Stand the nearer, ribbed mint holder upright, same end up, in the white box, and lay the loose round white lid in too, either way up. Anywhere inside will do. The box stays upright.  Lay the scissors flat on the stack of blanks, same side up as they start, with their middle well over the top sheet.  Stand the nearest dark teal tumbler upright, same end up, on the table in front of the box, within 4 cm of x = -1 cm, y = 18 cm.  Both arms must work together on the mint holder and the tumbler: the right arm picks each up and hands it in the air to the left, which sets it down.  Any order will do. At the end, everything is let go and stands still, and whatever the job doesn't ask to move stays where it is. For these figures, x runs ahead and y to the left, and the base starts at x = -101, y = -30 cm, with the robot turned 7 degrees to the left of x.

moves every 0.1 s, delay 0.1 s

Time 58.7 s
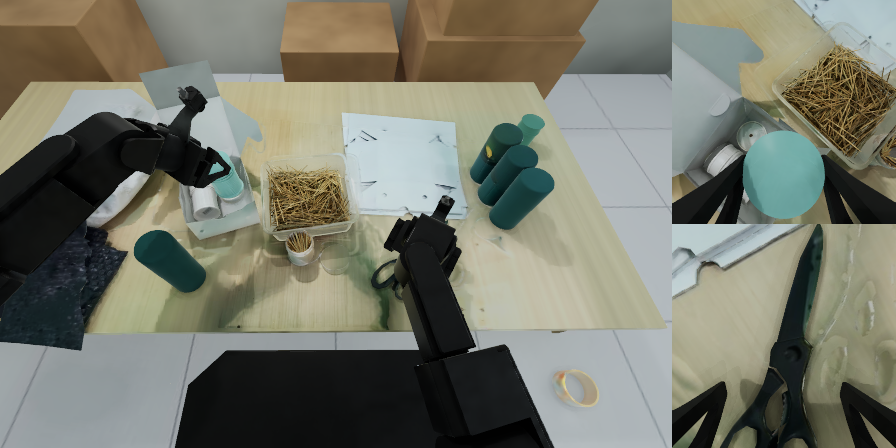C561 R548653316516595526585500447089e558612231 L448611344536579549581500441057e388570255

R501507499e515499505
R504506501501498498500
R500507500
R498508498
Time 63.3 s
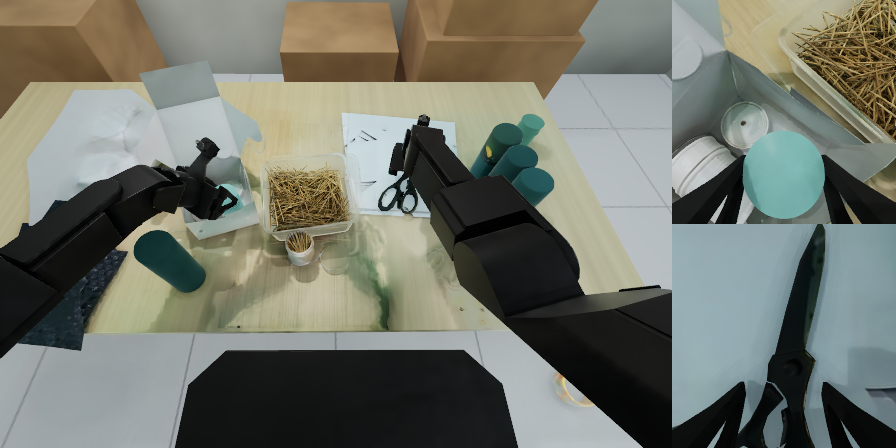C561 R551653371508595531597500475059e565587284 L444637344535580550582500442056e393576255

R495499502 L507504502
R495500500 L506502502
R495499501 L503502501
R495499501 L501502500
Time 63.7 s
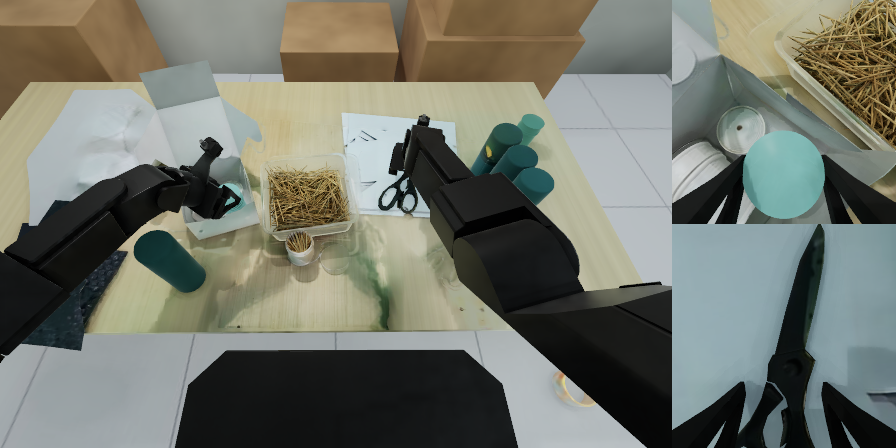C561 R551653371508595531597500475059e565587285 L445637345535579549581500442057e393576255

R495499501 L500502500
R495499501 L500502500
R495499501 L500502500
R495499501 L500502499
R497499501 L501502499
L500502499
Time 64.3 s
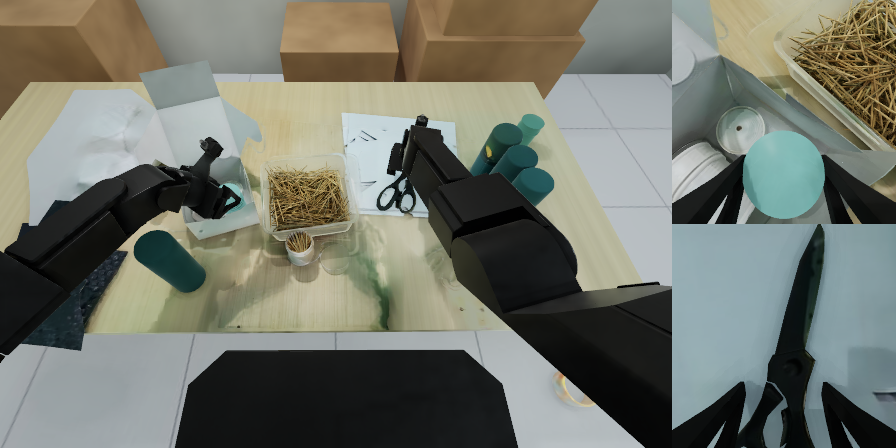C561 R549653371508595531597500475059e564587285 L446637345536579549581500442057e394576255

L501502499
L500502499
L500502499
L500502499
L501502500
L500502499
L501502499
L500502500
L501502499
L500502499
L500502499
L500502499
L500502499
L500502499
R500500500500500500525 L501502499500500500514
R500500500500500500525 L502502499500500500511
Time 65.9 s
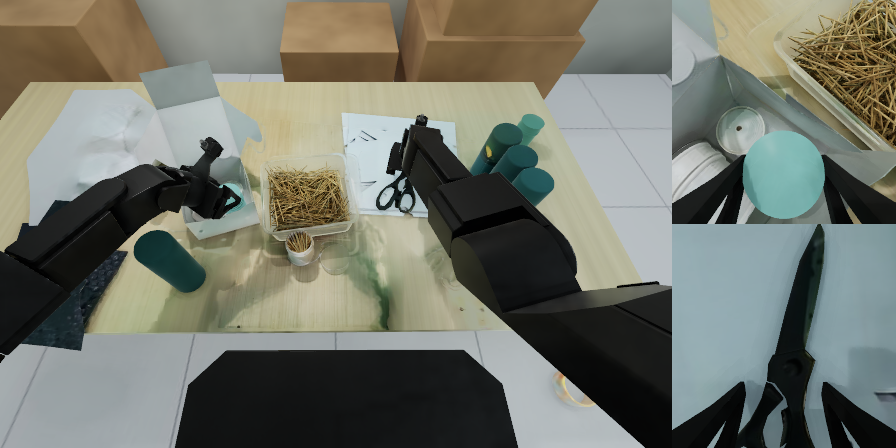C561 R549653371507595531597501475060e564587285 L446637345536579549581500442058e394576255

R500500500500500500522 L502501499500500500508
R500501499500500500505
R500494497 L501491501
R500487495 L500483501
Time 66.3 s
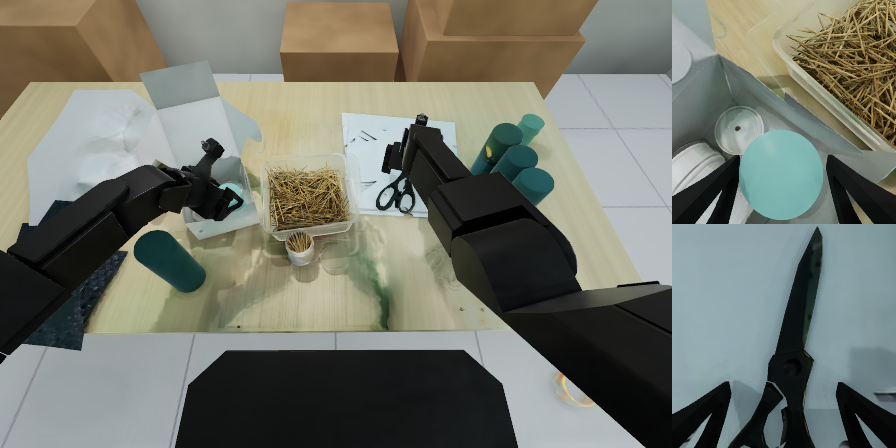C561 R549652371507595531597501475082e565587284 L446638345535580549581500442066e394576255

R497472489 L499464499
R498467478 L498447498
R500466472 L490438497504500499500
R500464473503499498500 L488439496504500500500
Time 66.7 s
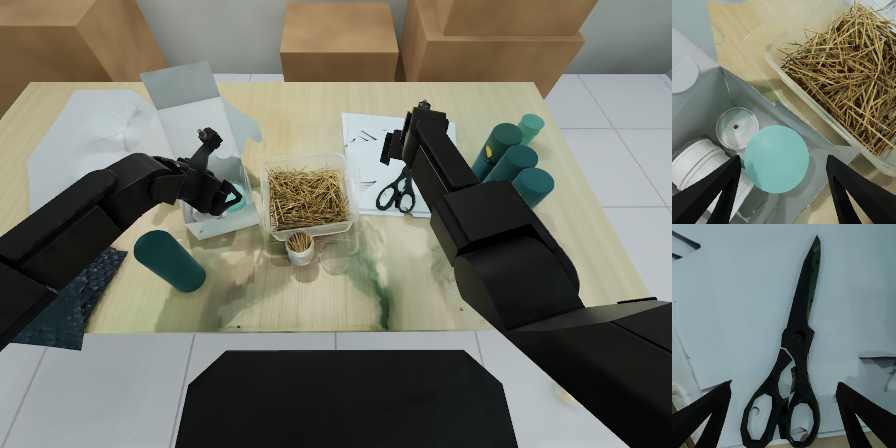C561 R546639367505596529597503474082e566591280 L447628343536581546581498442066e391574254

R498474480503498499500 L493453496504501500500
R497486485502498499500e513505491 L497465498504501499500
R501498489e510502495 L498480499
R503505492 L496486500
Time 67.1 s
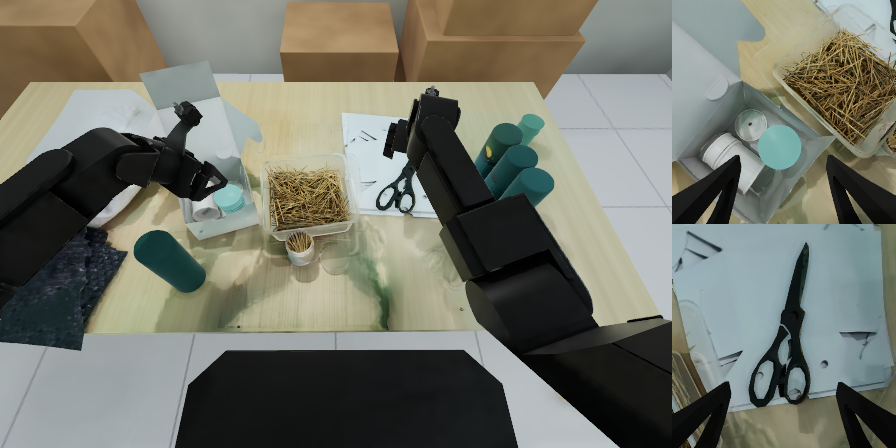C561 R546628361506594533597503475082e570594275 L445615341536580548581498442066e387570252

R501509492 L495489501
R501510492 L495490501
R501509492 L495490501
R501508494 L495490501
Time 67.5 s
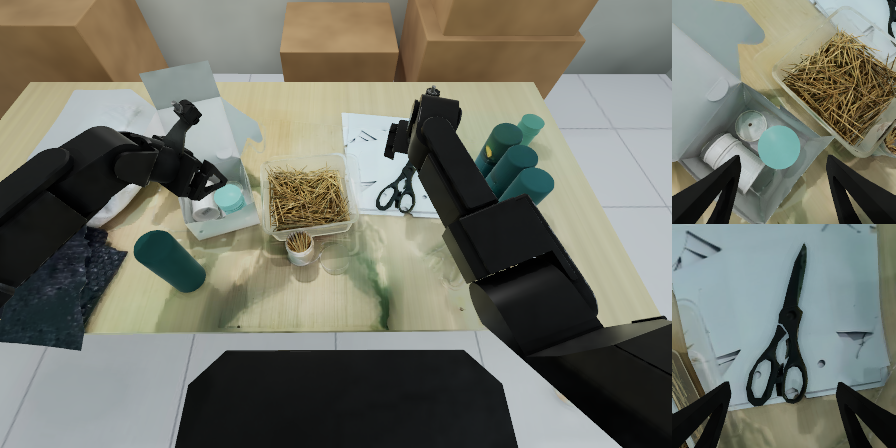C561 R546628361506594533597502475082e571594275 L445615341536580548581499442066e386569252

R501505496 L495490501
R501505496 L497492501
R501505496 L500495500
R501505496 L500497501
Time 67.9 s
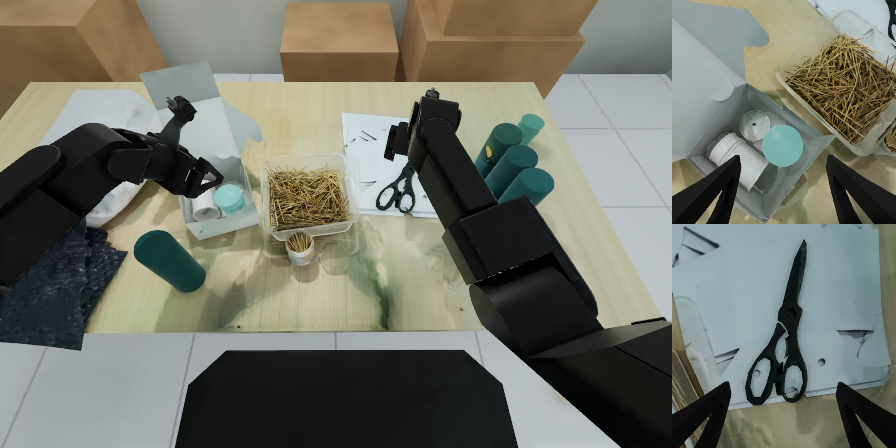C561 R546629360506594532597502475082e571594275 L444613341536580549581499442066e386568251

R501505496 L500498501
R501504496 L500498501
R501503498 L500498501
hold
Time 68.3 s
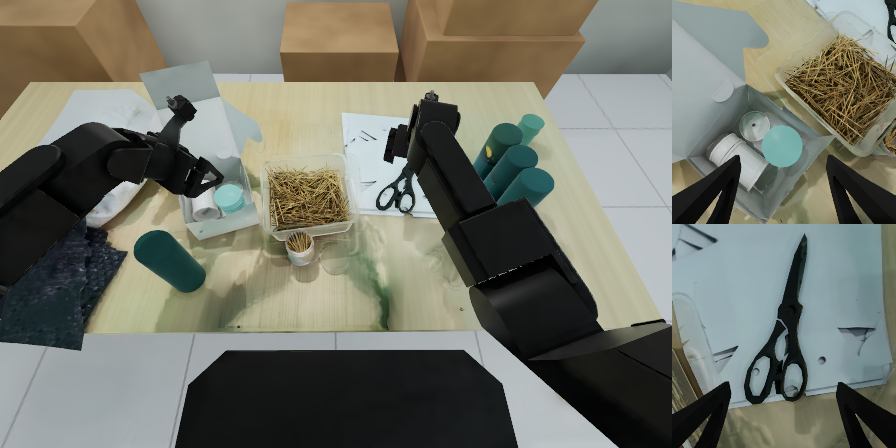C561 R546630359506595532597502476082e571594274 L444612341536579549581499442066e386568251

hold
hold
hold
hold
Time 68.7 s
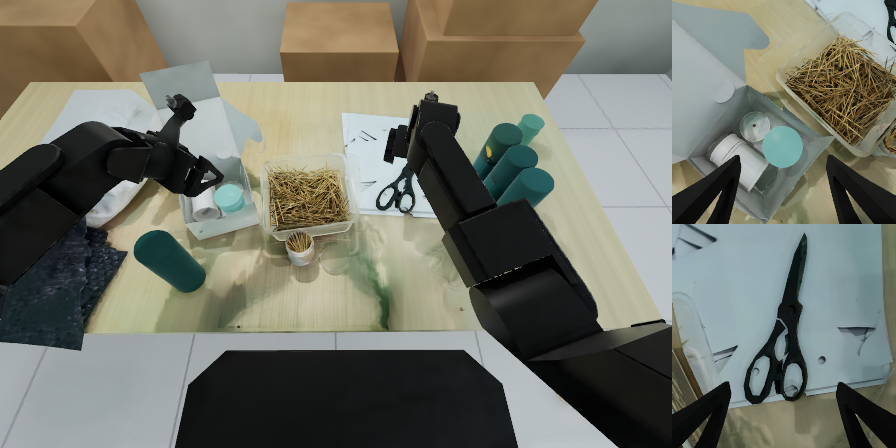C561 R546630359506595531597502476082e571594274 L444612341536579549581499442066e386568251

hold
hold
hold
hold
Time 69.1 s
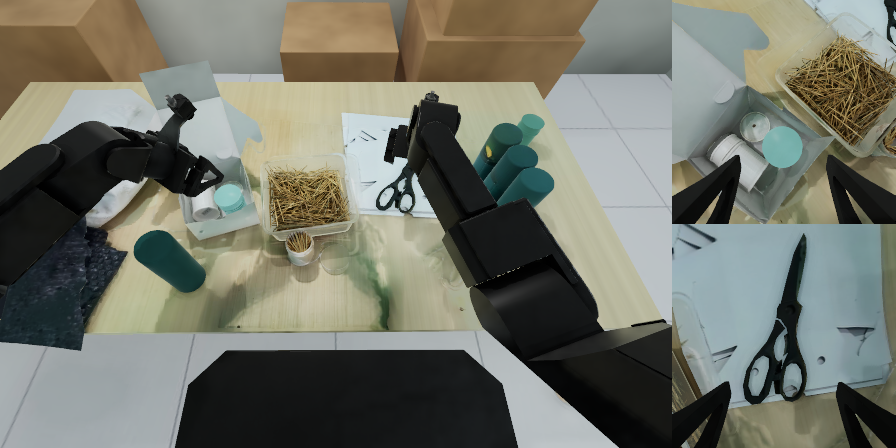C561 R546630359506595531597502476082e572594274 L444612341536579549581499442066e386568251

hold
hold
hold
hold
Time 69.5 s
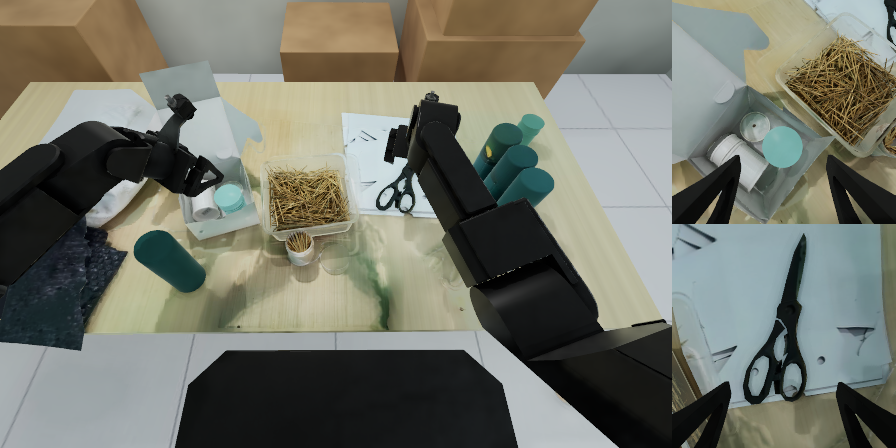C561 R546630359506595531597502476082e572594274 L444612341536579549581499442066e385568251

done
